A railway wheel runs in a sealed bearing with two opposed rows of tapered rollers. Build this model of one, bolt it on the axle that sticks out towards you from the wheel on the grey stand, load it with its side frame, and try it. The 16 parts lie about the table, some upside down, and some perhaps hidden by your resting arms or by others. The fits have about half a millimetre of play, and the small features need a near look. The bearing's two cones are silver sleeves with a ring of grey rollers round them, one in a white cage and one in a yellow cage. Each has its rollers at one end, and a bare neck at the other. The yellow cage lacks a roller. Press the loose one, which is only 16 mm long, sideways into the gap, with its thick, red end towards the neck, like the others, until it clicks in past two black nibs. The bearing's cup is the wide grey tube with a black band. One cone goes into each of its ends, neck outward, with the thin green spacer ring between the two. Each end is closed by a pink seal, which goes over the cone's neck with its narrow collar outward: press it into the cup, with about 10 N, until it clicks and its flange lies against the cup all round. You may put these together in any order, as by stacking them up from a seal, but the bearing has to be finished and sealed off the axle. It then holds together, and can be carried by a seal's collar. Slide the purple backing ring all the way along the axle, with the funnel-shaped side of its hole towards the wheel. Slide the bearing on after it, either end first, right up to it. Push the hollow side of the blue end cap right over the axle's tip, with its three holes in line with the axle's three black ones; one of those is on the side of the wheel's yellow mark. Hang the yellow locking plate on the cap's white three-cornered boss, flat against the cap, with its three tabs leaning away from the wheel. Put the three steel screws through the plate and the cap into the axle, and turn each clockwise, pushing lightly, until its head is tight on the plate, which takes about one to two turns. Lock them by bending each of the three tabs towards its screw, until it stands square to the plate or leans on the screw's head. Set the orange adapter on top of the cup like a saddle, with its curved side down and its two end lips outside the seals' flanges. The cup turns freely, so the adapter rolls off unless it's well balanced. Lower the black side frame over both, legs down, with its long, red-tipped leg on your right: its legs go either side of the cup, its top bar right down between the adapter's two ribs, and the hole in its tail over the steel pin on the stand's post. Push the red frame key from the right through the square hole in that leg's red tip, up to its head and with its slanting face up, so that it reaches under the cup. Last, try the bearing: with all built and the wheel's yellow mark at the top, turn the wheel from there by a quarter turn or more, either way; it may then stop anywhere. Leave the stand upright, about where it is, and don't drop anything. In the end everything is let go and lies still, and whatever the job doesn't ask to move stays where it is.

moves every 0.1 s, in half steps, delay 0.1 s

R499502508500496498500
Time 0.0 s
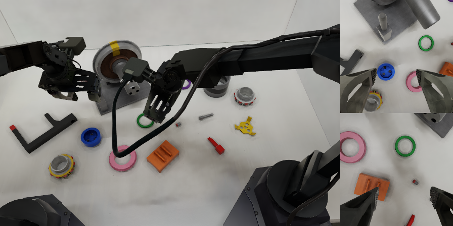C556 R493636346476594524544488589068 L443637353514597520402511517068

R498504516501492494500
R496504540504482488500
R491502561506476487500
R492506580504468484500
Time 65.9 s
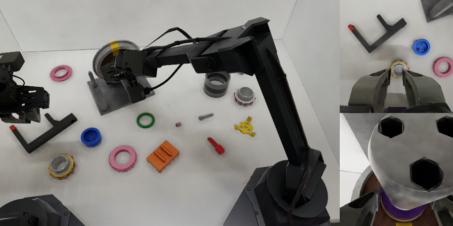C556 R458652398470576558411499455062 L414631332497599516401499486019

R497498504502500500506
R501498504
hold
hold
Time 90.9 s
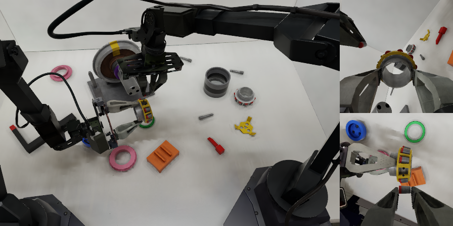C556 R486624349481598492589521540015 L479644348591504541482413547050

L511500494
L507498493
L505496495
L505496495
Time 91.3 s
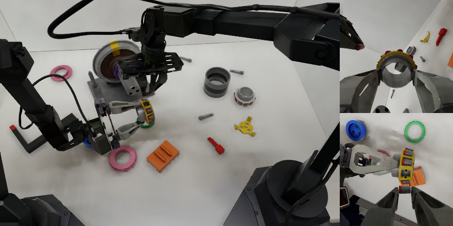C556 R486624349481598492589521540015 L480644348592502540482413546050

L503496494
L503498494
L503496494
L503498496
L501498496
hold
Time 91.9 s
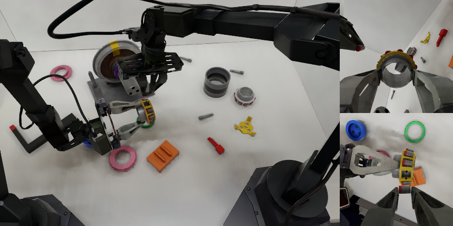C556 R486624349481598492589521540015 L481644348592501540481413546050

hold
R500510502498500502490
R501520504
R503524507496502501490
R505524505
R504522503
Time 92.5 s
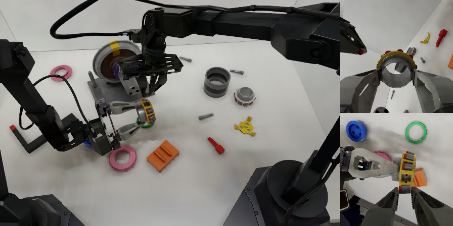C556 R485626350479597491589523539015 L481644347592501540481413546050

R502522500
R500522498
R500522498
R503516496
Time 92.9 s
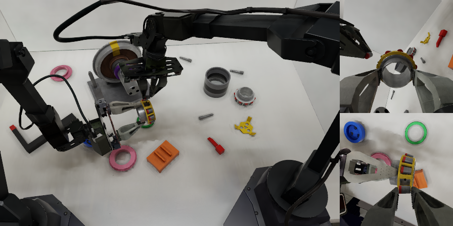C556 R485630350479597491589523539015 L481644347592501540481413546050

R504512499
R502508498
R502506498
R503506496
R505506497
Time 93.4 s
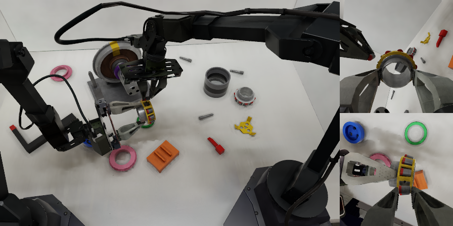C556 R485631350479597491589523539015 L481644347592501540481413546050

R502504498
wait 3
R500502500
R498502500498500498490
R498506498
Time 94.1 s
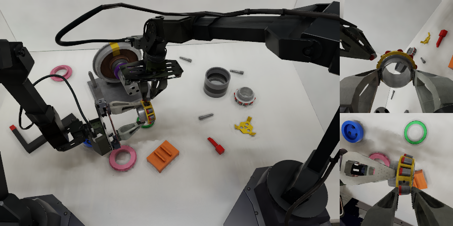C556 R486631349480597490589522539015 L481644347592501540481413546050

R496506497499498496490
R494508499
R492508501
R488508500
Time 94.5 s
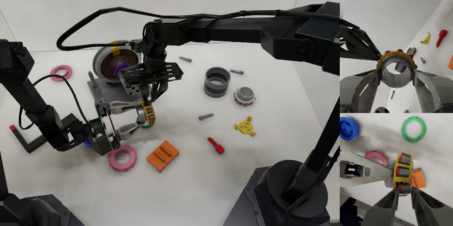C556 R486634349482598488590521539015 L481644347592501540481413546050

R488508498
R488512496
R489512494
R493512491
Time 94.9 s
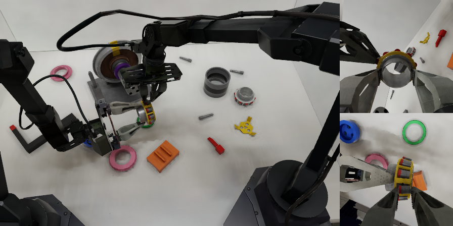C556 R485635350481598490590521539015 L481644347592502539482413546050

R496514489
R494510489 L499498504
R496512487 L499498504
R496510485
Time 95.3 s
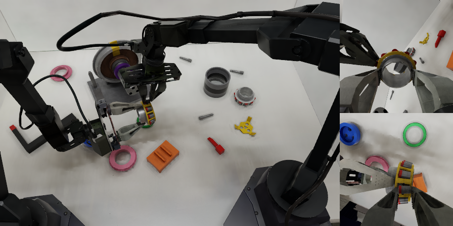C556 R485635351480598491590522539015 L481644347592502539482413546050

R496510485
R496510485
R498510488
R496510485
R498510488
R498510488
R496510485
R498510488
R498510486
R498510486
R496510487
R498512486
R498510488
R496510487
R496510485
R496510485
R499504492
R500500498
hold
R498502498
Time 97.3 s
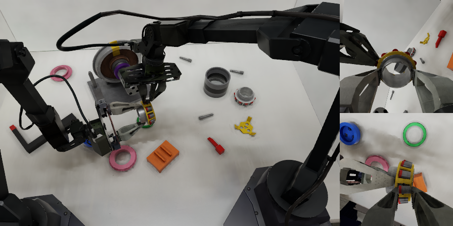C556 R485635351481598490590522539015 L481644347592501539482413546050

R498504498498500498514
R498504498498500498509
R498502498500500498506
R494498499 L503502494
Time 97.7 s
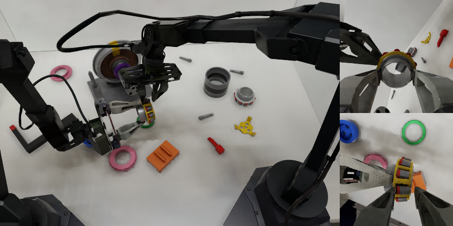C556 R485635350482598489590521539024 L481644348592501540481413546050

R496498499 L503502494
L503502496
R498488502 L501502496
R500478500 L503502494
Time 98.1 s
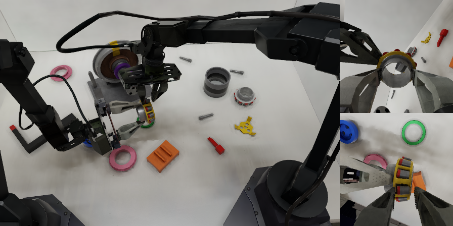C556 R485635350482598489590520539024 L480644348592501540481413546050

R504466503
R503458507 L501502496
R505462509494546499500
R502470510484594496500
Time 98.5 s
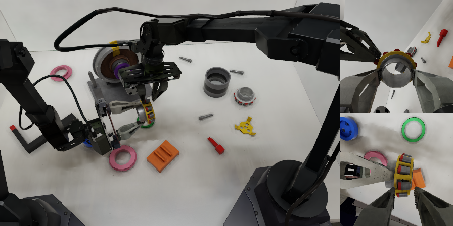C556 R485633349484598488592519535024 L481644348592501540481413546050

R502476510481618493500
R500476510481622493500
R500478510481622493500
R503480509479622493500
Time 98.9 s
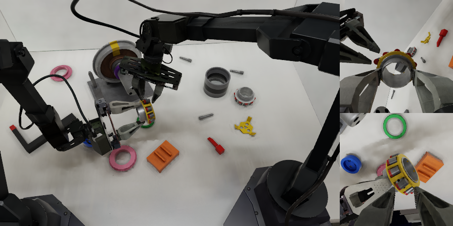C556 R485632349484598488592510463024 L481644348592501540481413546050

R503480509479622493500
R505482509479622491500
R505484509481576491484
R503488509483528493484
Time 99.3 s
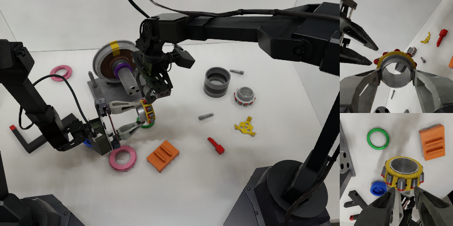C556 R484632349484598487543495410019 L481644347592501540481413546050

R503496509475502490493
R501506508468496487500
R503502509477498492500
R503498507483498495500
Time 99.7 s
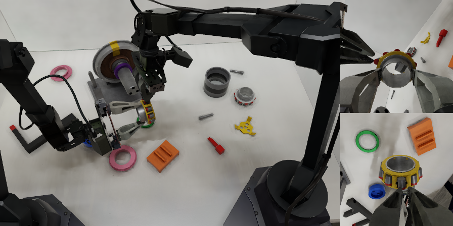C556 R483632349489596473538479410006 L481644347592501540481413546050

R503496507484498496500
R503494507488498496500
R505494509
R507492507
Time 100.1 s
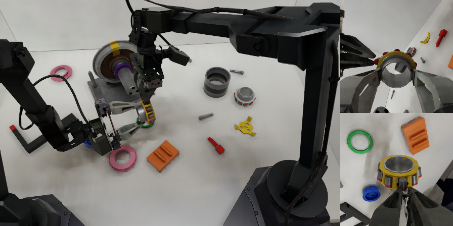C556 R483633349493594465538471412006 L481644347592501540481413546050

R507492507
R507492509
R505492507
R505492507
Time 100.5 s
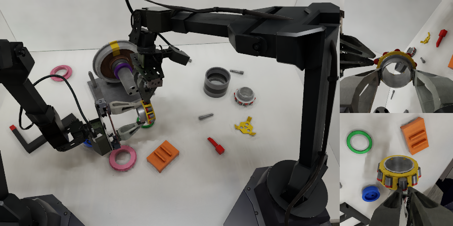C556 R483633350493593465538470413006 L481644347592501540481413546050

R504494503
R502494502
R500494500
R500494502
R498494502
R500494500
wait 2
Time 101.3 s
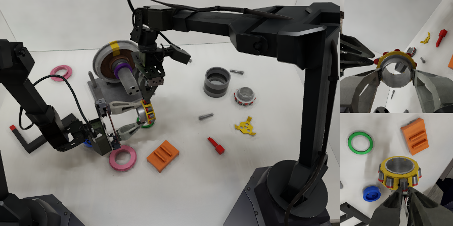C556 R484632350492593465538470412006 L481644347592501540481413546050

hold
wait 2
R502502502506500501500
R502504500510500503500
R503506496517500507500
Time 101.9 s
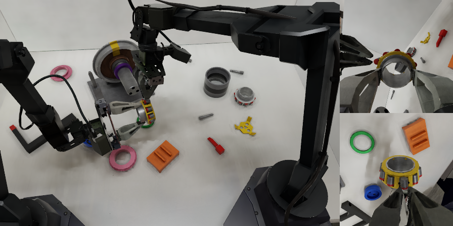C556 R484631351491594467538472412006 L481644347592501540481413546050

R505510497521500507500
R501516492517500505500
R500520488510498502500
R500524486
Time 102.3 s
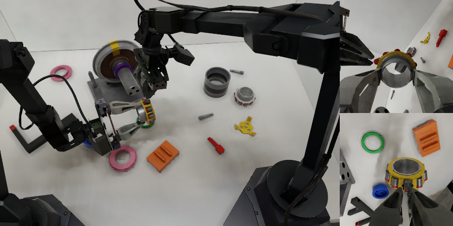C556 R484632352486597478538484409006 L481644347592501540481413546050

R500522486
R500518488
R498518488
R500520488
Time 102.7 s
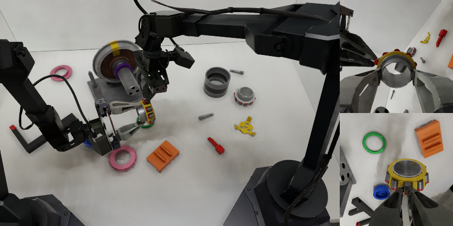C556 R484634352486597480538486408006 L481644347592501540482413546050

R500518486
R500518486
R500518486
R500518486
R502516488
R502514490
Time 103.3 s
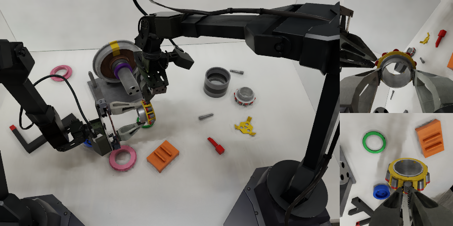C556 R483634351486597480538487409006 L481644347592502539482413546050

R503512494
R503510496
R503510496
R503510496
R503510496
R503510496
R503510496
R503510496
R502510498
R503510496
R503510496
R506492501
R507474505
